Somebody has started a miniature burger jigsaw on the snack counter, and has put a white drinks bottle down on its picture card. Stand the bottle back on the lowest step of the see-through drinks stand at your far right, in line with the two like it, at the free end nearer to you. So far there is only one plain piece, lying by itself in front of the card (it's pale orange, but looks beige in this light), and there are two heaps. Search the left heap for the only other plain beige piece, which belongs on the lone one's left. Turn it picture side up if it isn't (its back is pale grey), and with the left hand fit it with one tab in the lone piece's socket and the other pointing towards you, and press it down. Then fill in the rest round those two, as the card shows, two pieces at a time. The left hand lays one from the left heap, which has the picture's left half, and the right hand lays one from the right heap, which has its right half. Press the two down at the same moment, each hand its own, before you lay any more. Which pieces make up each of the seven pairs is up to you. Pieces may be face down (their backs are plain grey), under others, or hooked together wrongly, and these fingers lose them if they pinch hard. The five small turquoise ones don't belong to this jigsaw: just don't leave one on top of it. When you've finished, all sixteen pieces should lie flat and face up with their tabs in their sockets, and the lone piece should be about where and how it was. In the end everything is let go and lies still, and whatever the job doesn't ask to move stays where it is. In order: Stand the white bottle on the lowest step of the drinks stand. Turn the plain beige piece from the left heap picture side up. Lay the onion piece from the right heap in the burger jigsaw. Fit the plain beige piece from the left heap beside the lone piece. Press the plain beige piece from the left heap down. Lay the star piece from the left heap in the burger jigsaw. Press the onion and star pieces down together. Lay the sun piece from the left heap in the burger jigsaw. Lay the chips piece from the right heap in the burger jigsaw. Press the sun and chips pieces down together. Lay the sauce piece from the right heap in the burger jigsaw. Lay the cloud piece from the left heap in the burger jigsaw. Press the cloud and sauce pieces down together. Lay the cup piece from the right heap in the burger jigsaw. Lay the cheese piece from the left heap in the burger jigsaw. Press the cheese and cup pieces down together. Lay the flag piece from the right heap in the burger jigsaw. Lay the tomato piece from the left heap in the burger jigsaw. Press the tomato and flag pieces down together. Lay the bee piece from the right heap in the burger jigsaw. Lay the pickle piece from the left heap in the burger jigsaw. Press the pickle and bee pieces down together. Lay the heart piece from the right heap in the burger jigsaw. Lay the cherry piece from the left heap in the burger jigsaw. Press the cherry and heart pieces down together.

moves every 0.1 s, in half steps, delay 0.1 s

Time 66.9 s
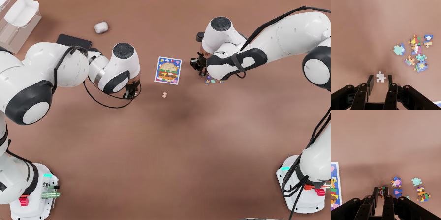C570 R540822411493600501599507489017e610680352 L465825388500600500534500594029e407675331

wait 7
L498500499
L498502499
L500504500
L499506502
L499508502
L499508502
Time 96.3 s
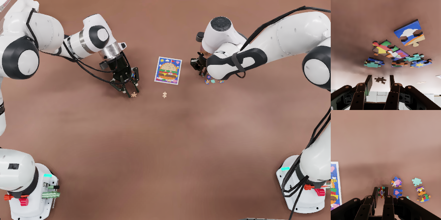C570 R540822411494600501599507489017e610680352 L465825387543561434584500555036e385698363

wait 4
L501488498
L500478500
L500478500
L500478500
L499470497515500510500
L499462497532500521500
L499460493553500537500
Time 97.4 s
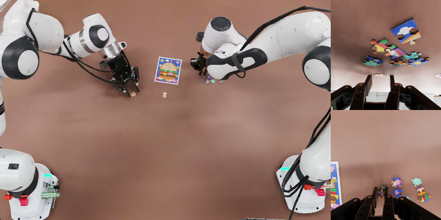C570 R540822411494600501599507489017e610680352 L465824388543563436583499555036e386695361

L495460484568500550500
L488470476581502561500
L480478473586502564500
L477484479583502560500
L476488485578500553500
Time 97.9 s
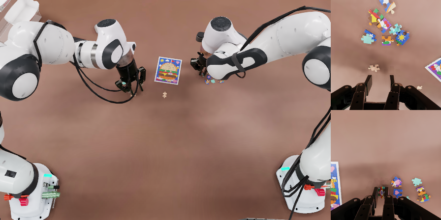C570 R540822411494600501599507489017e610680352 L469821387520594471584500555036e396678343

L478492495554500535500
L481494501533500520500
L479502509516500508500
L476510519511498506500
L479514518509498505500
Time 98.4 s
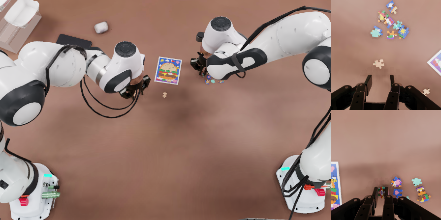C570 R540822411494600501599507489017e610680352 L468820384502600496584500554036e404672329

L486516513506500506500
L494516508506500506500
L496516507505500503500
L496516507505500503500
L498514508505500503500
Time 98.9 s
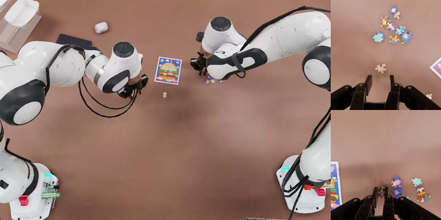C570 R540822411494600501599506489017e610680352 L467821385502600497584500555036e404672330

L498514508505500503500
L498512508504500505500
L498512508504500505500
L498510508
L501508507
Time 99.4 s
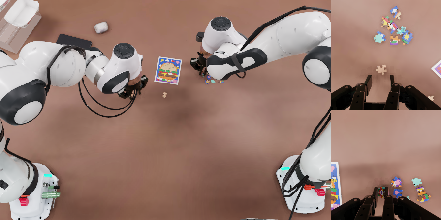C570 R540822411494600501599506489017e610680352 L466822385500600498584500555036e404673330

L502504505
L503500506
L503498506
L503498504
L501498503
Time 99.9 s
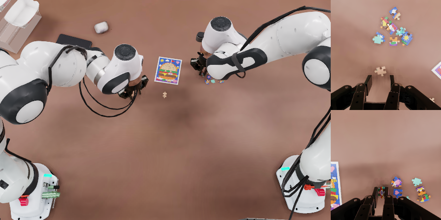C570 R540822411494600501599506489017e610680352 L466823386500600500584500555036e405673331

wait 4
L502484492
L507468488
L515468476
L521468466
L521472457
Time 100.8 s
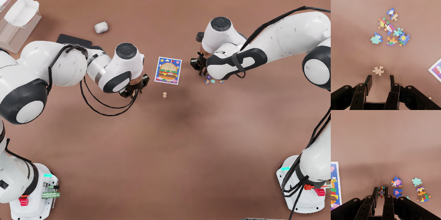C570 R540822411494600501599506489017e610680352 L468822386500600500584500555036e405673330

L519474456
L512476461
L507476465
L504476468
L503476470
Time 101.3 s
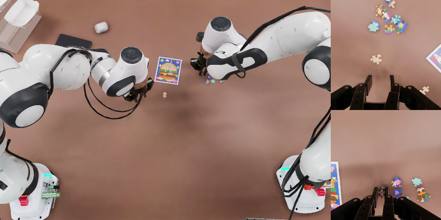C570 R540822411494600501599506489017e610680352 L472821381500600499584500555036e406673329

L504476468
L499478472
L497478476
L493478480
L492478482
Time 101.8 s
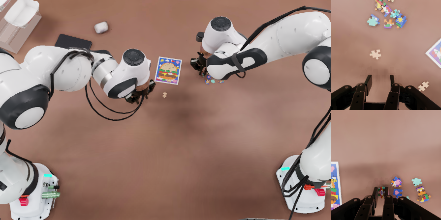C570 R540822411494600501599506489017e610680352 L474821379500600499584500555036e406673328

L492478482
L492478482
L492480482
L492486485
L494492490
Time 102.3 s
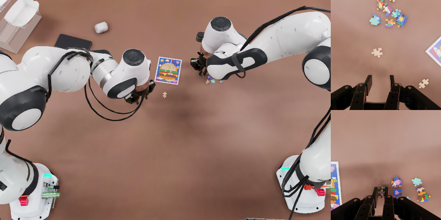C570 R540822411494600501599506489017e610680352 L473819378500600499584501555036e405671327

L496498495
hold
L503506504
L504506505
L504506505
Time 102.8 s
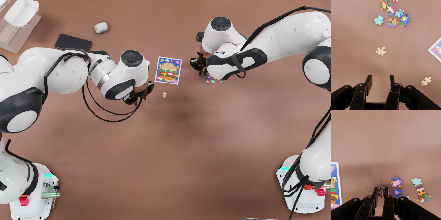C570 R540822411494600501599506489017e610680352 L472817377499600499584501554036e404670325

L504506505
L504504505
L504504505
L504504505
L504504505
L503504506501514498500
L500504509501528498500
L497504514501548498509
L495504518501564498509
L489504524498578499508
L486504526498588499500
L483504532498594499500
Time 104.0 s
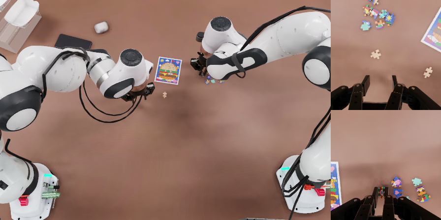C570 R540822411494600501599506489017e610680352 L471817378499600500597501525045e403670326

L479506534498598499500
L479508534498602499484
L480510533497602501484
L484514530497600501486
L487518525497596501500
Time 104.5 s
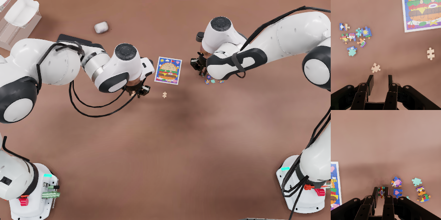C570 R540822411494600501599506489017e610680352 L467818384500600501594500465029e400671331

L491526520497580501500
L494530515497564501500
L499534511498540499500
L505536507498524499500
L508526506499514497500
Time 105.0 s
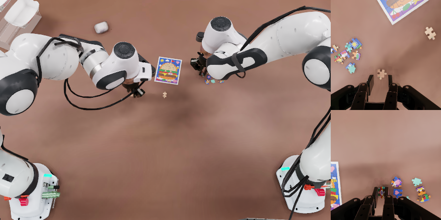C570 R540822411494600501599506489017e610680352 L464822387498600500573501431029e398673335

L510516507500512496500
L509508509500510496500
L507504508500508496500
L507502508500508496500
L505504507499508497500
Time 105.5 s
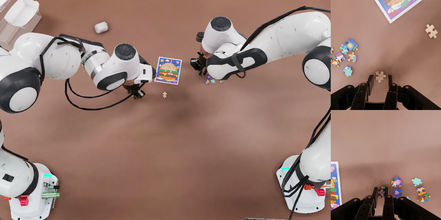C570 R540822411494600501599506489017e610680352 L464824387498600500571501430029e399675337

L503504506499506497500
L504504505
L504504502
hold
hold
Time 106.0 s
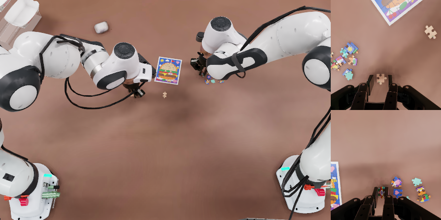C570 R540822411494600501599506489017e610680352 L465825388500600500569500428029e399675338

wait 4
L498500499
L498502499
L498504499
L498506499
L498508499
L498508499
L500510500
L500510500
L499508502
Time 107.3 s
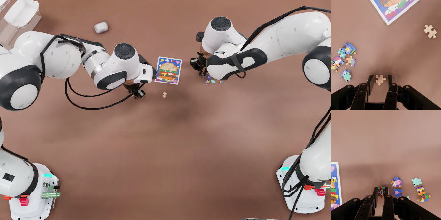C570 R540822411494600501599506489017e610680352 L465826388500600499568500427029e399676338

L499506502
L499504502
L498504504
L498504504
L498504504
L499502502
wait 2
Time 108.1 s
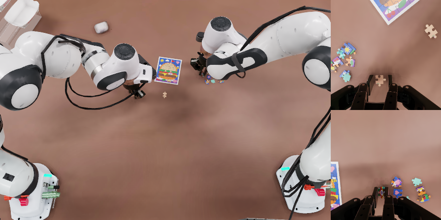C570 R540822411494600501599506489017e610680352 L465826388500600499568500427029e399676339

L500502500500498500490
L500502500500498500490
L501502498500498500491
L501502494
L501502494
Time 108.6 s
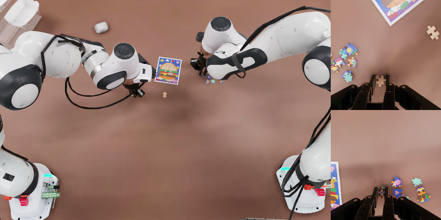C570 R540822411494600501599506489017e610680352 L465826389500600500569500428020e399676339

L501502494
L501502494
L501502494
L501496494
L501492494
L500486496
L497480496
L496480498
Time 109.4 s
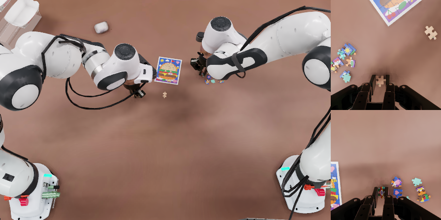C570 R540822411494600501599506489017e610680352 L465826388500600500569500427020e399676339

L496480500
L496480500
L494480499
L494480499
L494480499
L494482499
L493488496
L494494494
L494500494
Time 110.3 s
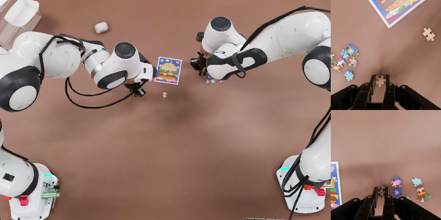C570 R540822411494600501599506489017e610680352 L465824389500600500569500428020e399675337

L496502495
L499504497
hold
hold
hold
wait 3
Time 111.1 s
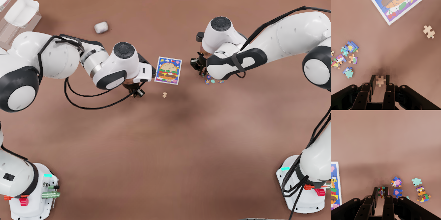C570 R540822411494600501599506489017e610680352 L464824388500600499570500428020e398674337

hold
hold
hold
L510496503500492500500
L519492503500484500500
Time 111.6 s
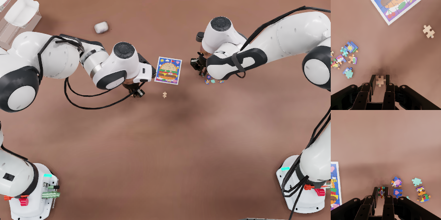C570 R540822411494600501599506489017e610680352 L464824388500600499569500428020e398674337

L539490503502468501500
L556490501502454501500
L581494498501446503500
L595500496500442504500
L604510501500440504500
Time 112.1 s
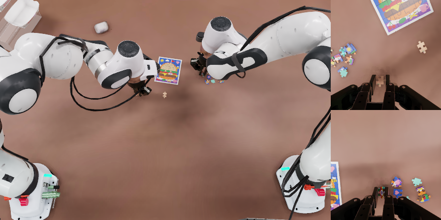C570 R540822411494600501599506489017e610680352 L472820387502600500582498443020e401675336

L608520506500438504500
L599528510500438504500
L591532512499438506500
L570536513499452506500
L556538514500462504500
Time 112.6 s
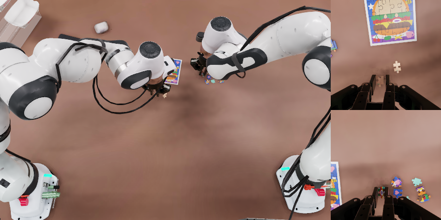C570 R540822411494600501599506489017e610680352 L490819386502600500597498475020e409679336

L534534513500476504500
L518530514500484504500
L507522513502488505500
L503518511502490505500
L504516509502492505500
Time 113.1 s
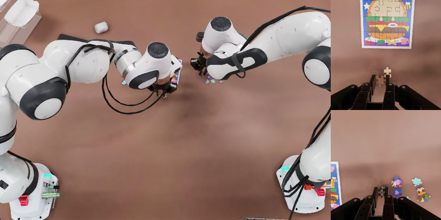C570 R540822411494600501599506489017e610680352 L495822387502600499599498485020e414684337

L503516506502492505500
L506516506502494505500
L504512505
L503508504
L500504504
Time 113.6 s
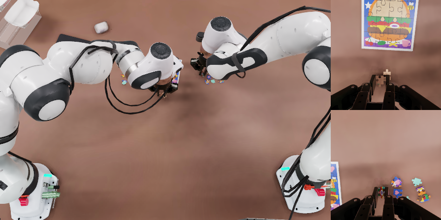C570 R540822411494600501599506489017e610680352 L495824387500600499599500489020e415685337

L497500505
L495496504
L495496502
L496496500
L496496500
